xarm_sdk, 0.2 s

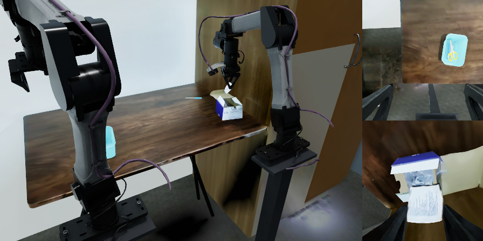R 361 -351 149, 0 -6 -100, 89 -46 3, 43. L 272 352 308, 44 0 -90, -1 -100 0, 89. Camera -462 357 549, 76 -43 -48, -49 -87 0
right.set_servo_cartesian([360.9, -350.6, 149.2, 178.4, 2.9, 62.7])
right.set_gripper_position(413)
left.set_servo_cartesian([271.9, 352.5, 308.1, -179.9, -26.3, -0.9])
left.set_gripper_position(847)

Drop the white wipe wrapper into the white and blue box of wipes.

right.set_servo_cartesian([357.4, -343.4, 144.0, 180.7, 0.7, 63.8])
right.set_gripper_position(366)
left.set_servo_cartesian([271.9, 352.4, 308.3, -179.9, -26.3, -0.9])
